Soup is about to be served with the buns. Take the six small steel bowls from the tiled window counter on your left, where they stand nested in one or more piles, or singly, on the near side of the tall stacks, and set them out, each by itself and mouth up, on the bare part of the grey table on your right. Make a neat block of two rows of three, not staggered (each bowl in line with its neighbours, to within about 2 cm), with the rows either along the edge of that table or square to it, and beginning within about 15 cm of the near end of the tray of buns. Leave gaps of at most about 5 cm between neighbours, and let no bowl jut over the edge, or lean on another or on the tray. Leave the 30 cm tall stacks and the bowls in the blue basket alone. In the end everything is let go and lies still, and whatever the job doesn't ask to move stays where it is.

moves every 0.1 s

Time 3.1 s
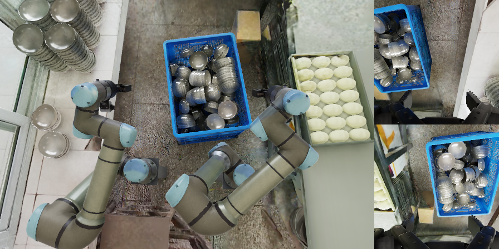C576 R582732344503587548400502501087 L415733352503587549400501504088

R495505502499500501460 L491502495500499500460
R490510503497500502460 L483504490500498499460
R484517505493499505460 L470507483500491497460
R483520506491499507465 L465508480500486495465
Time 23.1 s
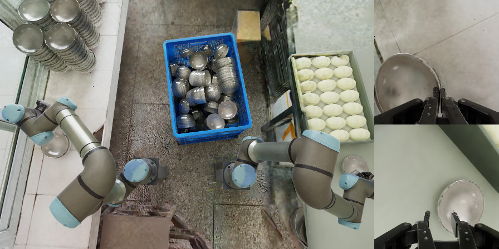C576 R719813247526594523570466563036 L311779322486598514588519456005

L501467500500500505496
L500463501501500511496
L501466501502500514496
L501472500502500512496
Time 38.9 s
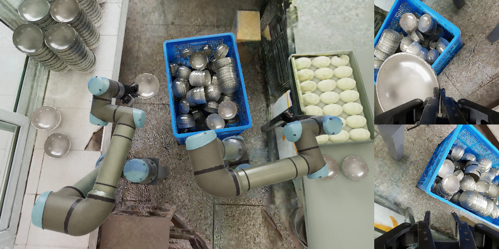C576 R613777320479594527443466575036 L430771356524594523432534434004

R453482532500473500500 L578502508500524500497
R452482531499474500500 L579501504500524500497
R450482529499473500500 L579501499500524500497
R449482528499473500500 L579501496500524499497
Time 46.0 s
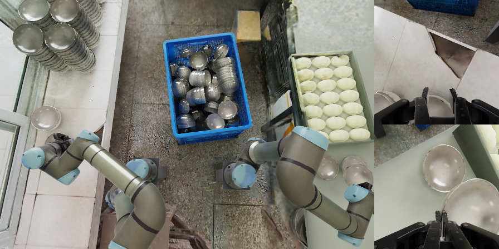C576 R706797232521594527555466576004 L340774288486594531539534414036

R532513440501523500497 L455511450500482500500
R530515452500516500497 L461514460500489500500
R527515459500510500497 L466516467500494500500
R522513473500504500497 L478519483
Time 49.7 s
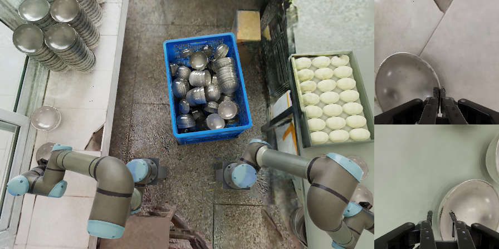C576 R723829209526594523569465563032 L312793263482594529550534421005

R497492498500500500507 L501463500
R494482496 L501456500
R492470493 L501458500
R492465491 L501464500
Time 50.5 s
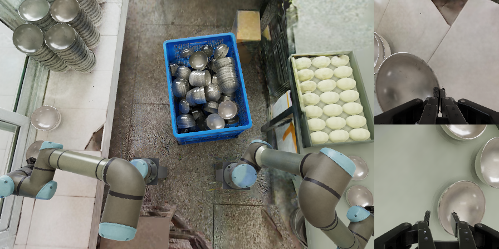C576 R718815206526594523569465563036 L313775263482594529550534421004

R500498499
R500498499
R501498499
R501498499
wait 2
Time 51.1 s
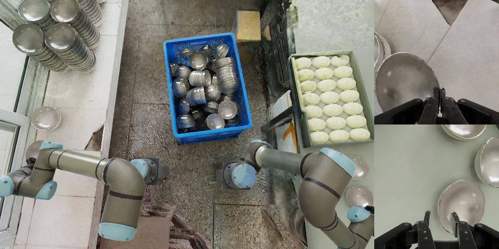C576 R718814206526594523569465563036 L313775263482594529550534421004

hold
R494492506 L511497504
R489484511500499500500 L522495509
R480479524500495500500 L535495520500504500496
R476479532500492500500 L540497528500507499496
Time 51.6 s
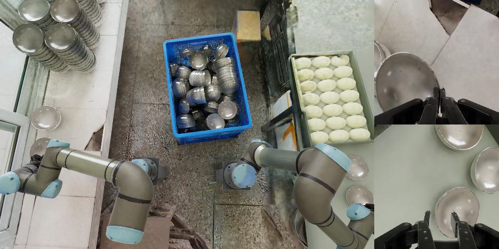C576 R715809209526594523568465564036 L319773267482594529550534420004

R468479545500486500500 L547498542500514499496
R464479551500481501500 L550499549500519499496
R460481559500477501500 L552500557500523500496
R460482561500476500500 L551501559500523500496
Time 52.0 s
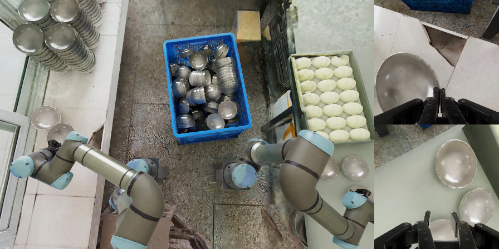C576 R701801230519594529550466579036 L339772287490594533528534410004

R458483562500476500500 L551501562499523500496
R459483562500475500500 L550502562499523500496
R458484562500475500500 L550502562499523500496
R458484562500475500500 L550502561500523499496
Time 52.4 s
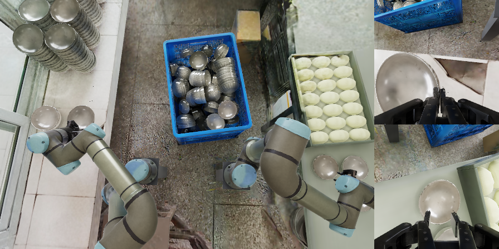C576 R686794252509594534523465591036 L357772310499594534500534406004

R456484560499476500500 L551501560500523499496
R456484559499476500500 L553502558500522499496
R453485557499475500500 L557501555500522500496
R452484556500475501500 L560501552500522500496
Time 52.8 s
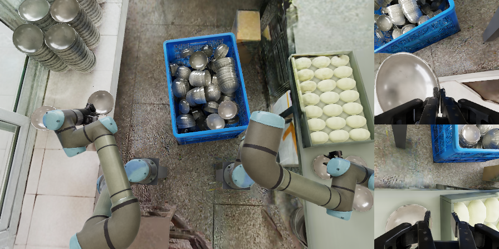C576 R669788274499594534493466594036 L377773331510594533474534410004

R449484554500475501500 L564500547500523500496
R448484553500476501500 L566501544500522500496
R446485551500475500500 L569501537500522500496
R445485550500475500500 L571501534500522500496
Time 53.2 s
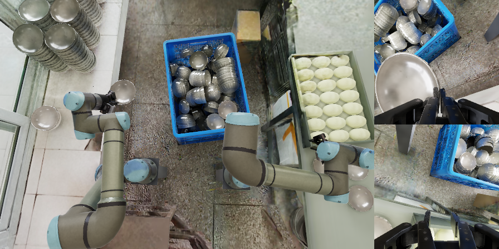C576 R650781293488594532465466587036 L401773346519594529450534421004

R443485548500475500500 L574500527500523500496
R442485547499476500500 L576500523500523500496
R441484544499476500500 L577501516500522500496
R441484542499476500500 L578501512499522500496
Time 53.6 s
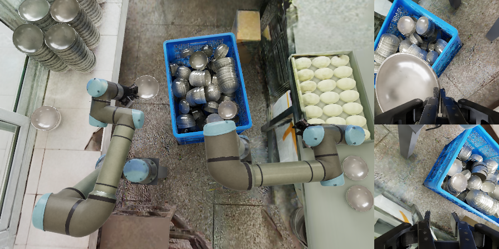C576 R629776310479594526440466573036 L429773354526594522429534438004

R439484540500475500500 L579501506499522500496
R438484540500475500500 L579500503500523500496
R437484538500475500500 L579501499500523500496
R437484537500476500500 L579500497500522500496
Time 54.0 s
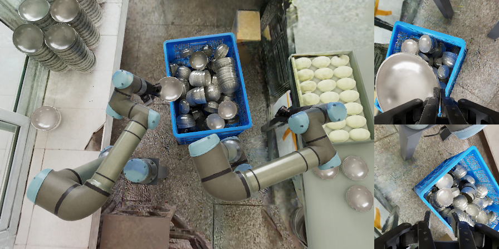C576 R606770324471594518420466550036 L458773355531594514414534461004

R436485536500476500500 L579501496500522500496
R436484536500475500500 L579500496500522500496
R436486537499475500500 L579501497500522500496
R436487536499475500500 L580500498500521500496
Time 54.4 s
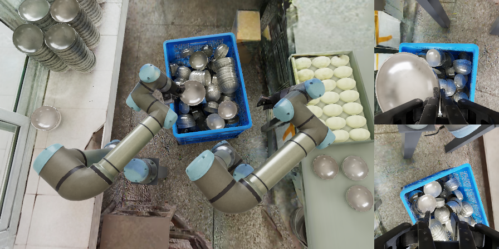C576 R586765336468594510410466526036 L483773354534594506408534483004

R439491534499480500500 L575501498500518500496
R443494531500483500500 L571501497500516500496
R452500526500491500500 L560501496500510500496
R459504522500494500500 L552501495500507500496
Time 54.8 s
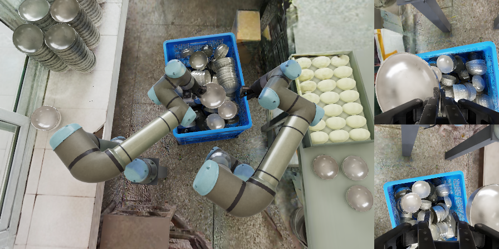C576 R563762348467594502406467506036 L511773353534594499406534503004

R472511514 L538501496
R481516509 L530501497
R492513503 L515501499
R497507501 L506501499
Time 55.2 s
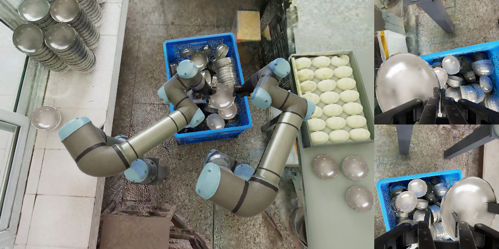C576 R557766351467594501406467504036 L521773352534594499406534505004

hold
hold
R495510499
R491519499
R489521499
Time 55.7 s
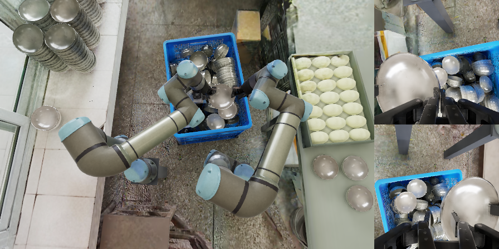C576 R555770351467594501406466504036 L521773352534594498406534504004

R492516499
R496508499500500500464
R498504499500500500464
R500500500500500500466
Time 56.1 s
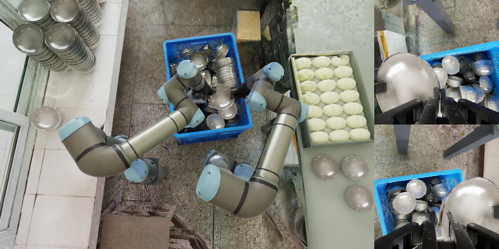C576 R553773351466594501406466504012 L521773352534594498406534504004

R500501500500500500481
hold
hold
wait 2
L500500500500500500532
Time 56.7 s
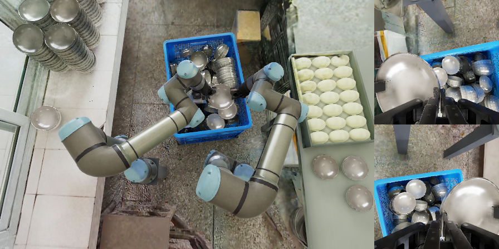C576 R553773351466594501406466504004 L521773352534594498406534504004

L500500500500500500532
L498493500500500500532
L495486501500500500520
R507501499 L492475501500500500508
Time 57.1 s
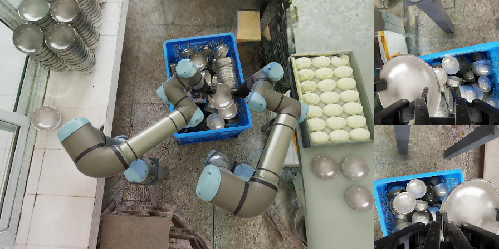C576 R554773351467594501406467504004 L520770352534594498406534504037

R514501498 L490470501
R527503496500501500497 L476472500500498500500
R533503494 L464479499
R545505489500506501497 L445489498500491500500
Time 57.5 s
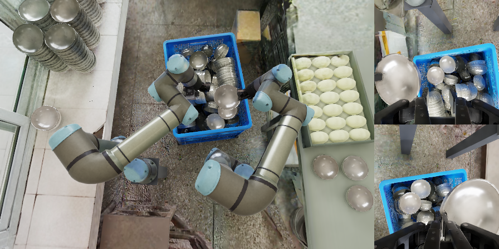C576 R563774349467594502406467506004 L510761352534594499406534502037

R551505485500510501497 L436495496500486501500
R560507478500518500497 L425500496501480501500
R564507475500521500497 L422501495501479502500
R568508472500525500497 L420503495501478501500
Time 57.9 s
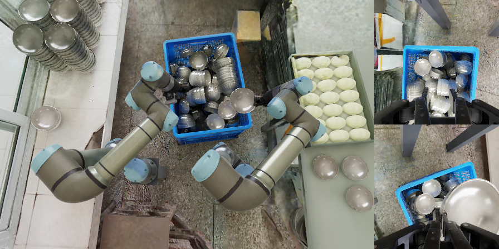C576 R585777342467594509410466526004 L483761350532594508408533480037

R568508472500525500497 L420503495501477501500
R568508472500526500497 L420505495501477501500
R568508472500526500497 L420505495501477502500
R568508470500526500497 L421505494500478502500
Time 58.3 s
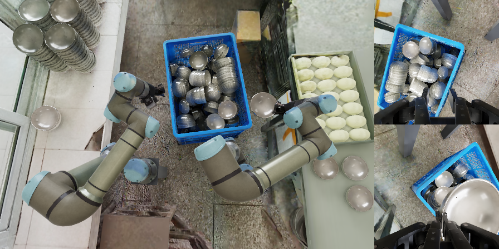C576 R611780331472594519423466554004 L454762348527595518417532455037

R566509469501527500497 L420504492500477501500
R564510465501527500497 L421504490501477501500
R563511462500527500497 L420505489501477501500
R559511456500527500497 L421505488501478502500
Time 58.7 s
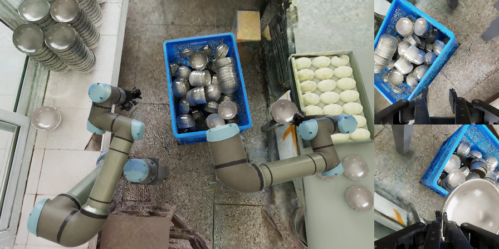C576 R634784318481594528446466577004 L425764345519595525433531433037

R556511453500527500497 L421505486500478502500
R550511447501527500497 L422504484501478502500
R547511444500527500497 L421505483501477501500
R540511439500527500497 L421505482501477501500
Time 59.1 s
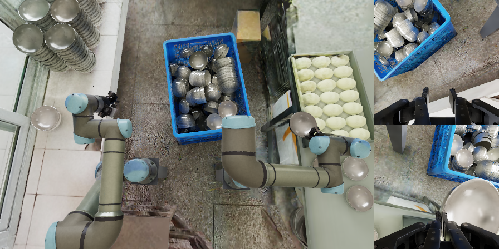C576 R651787301490594532471466589004 L400765340510595530451531419037

R536511437500527500497 L422505480501477501500
R529511433501527500497 L423504479501478501500
R525511431501527500497 L423503478501478501500
R518510429500527500497 L424504476500478501500
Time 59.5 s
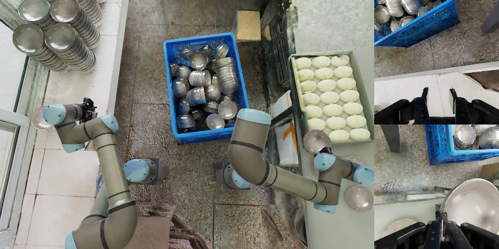C576 R663792274503594534507466594004 L368767331499595532479531407037

R514510428500527500497 L424504475501477502500
R511510427500528500497 L424503474501477502500
R510510426500528500497 L424503474501477502500
R511511427500528500497 L424504474501478501500
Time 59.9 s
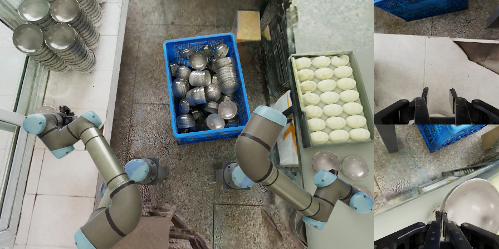C576 R667795247515594531539466585004 L341769321488594531506532406037

R512512428501528500497 L424506474501478501500
R514513434501527499497 L427508476501480501500
R515514439501525500497 L431510478500481501500
R516514450500517500497 L442513483500488501500
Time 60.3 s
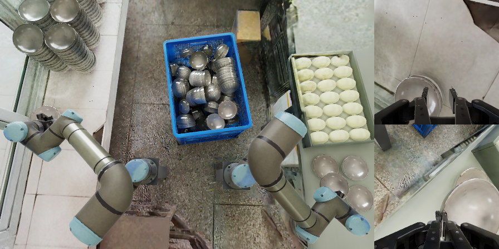C576 R672800223524594525565465568004 L315772312479594528529533410037

R516514458500511500497 L451515487500493500500
R515512471500505500497 L468518495
R513511478 L479519500
R509506489 L491513503
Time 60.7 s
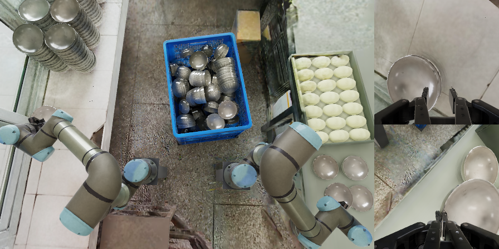C576 R677805213525594524570465563004 L303778311478594527532533411037

R504502495 L496506501
hold
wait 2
R503509498 L497508502
R506519496 L495516504
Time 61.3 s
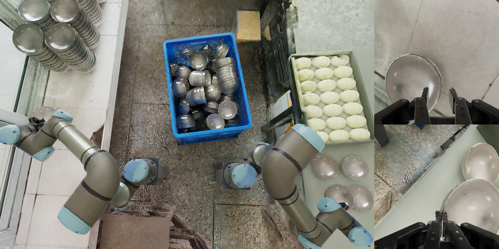C576 R678807211526594523569465563004 L302780311478594527532533411037

R507531495 L494522506
R506536496 L495522506
R503537498 L497518505
R501536499 L498514503
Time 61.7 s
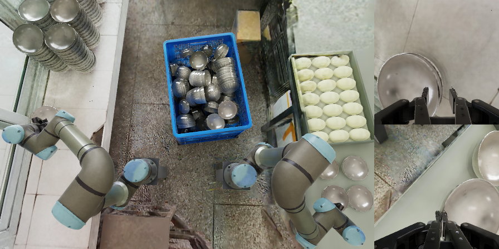C576 R680819210526594523569465563004 L301787313478594527532533411037

R500530501 L499507502500500500464
R500526501 L499504501500500500464
R500517501 L500501500500500500465
R500513501 L500501500500500500480
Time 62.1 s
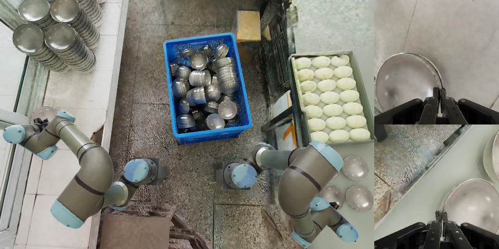C576 R681827210526594523569465563004 L300788313478594527532533411005

R499506501500500500533 L500501500500500500495
R499503501500500500533
R499501500500500500532 L501490500
R500500500500500500520 L501479500
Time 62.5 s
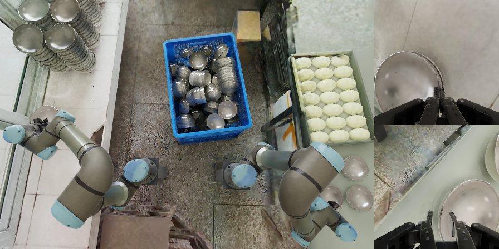C576 R681829210526594523569465563032 L301787313478594527532533411002

R497491498500500500508 L502463501502500497498
R495482496 L502456501503500494498
R492471492 L502458501504500492498
R492467491 L501464500503500493498
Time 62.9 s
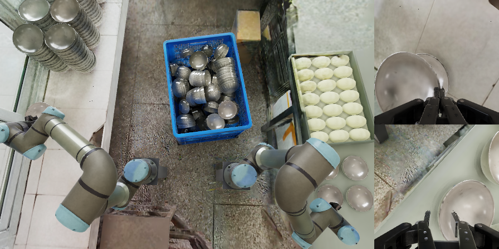C576 R678822208525594523570465563036 L301773313485594530535533412002

R492468492 L500479500502500496498
R493473493 L499491500
R496485496
R499493497
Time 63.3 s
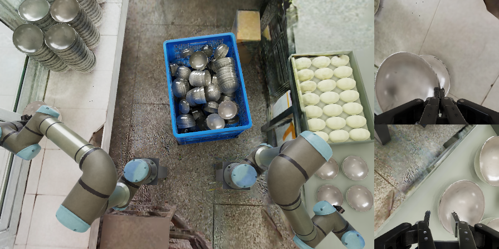C576 R676814206526594523570465563036 L301769313488594531536533413002

hold
hold
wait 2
R495492506 L511497502
R491484512500499500500 L523495503
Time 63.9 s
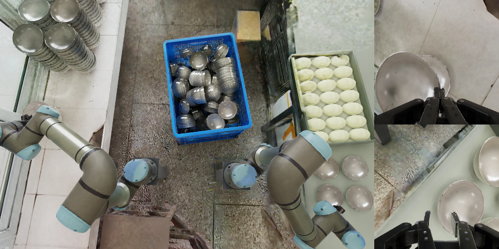C576 R676812207526594523569465563036 L303769314487594531536534413002

R486478525500495500500 L540494506500504500498
R485479534500491500500 L547496508500507500498
R483479548500484500500 L560498513500514500498
R481479555499480500500 L567500516500518500498
